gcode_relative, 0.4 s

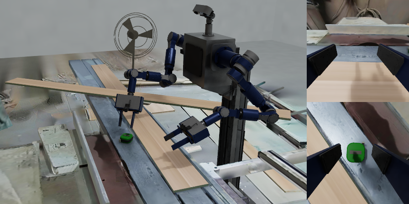R 506 10 100, 29 36 -89, 79 -61 1, 64. L 390 388 150, 92 -2 -39, -1 -100 2, 86. Camera 950 1673 865, -32 -88 -34, -94 35 0

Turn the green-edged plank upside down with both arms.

T1 G91 G1 X-42.6 Y-60.4 Z0.8 A-11.3 B-5.5 C-6.1 S53.5
T2 G91 G1 X17.0 Y-42.0 Z-4.4 A0.8 B2.4 C-5.7 S86.0
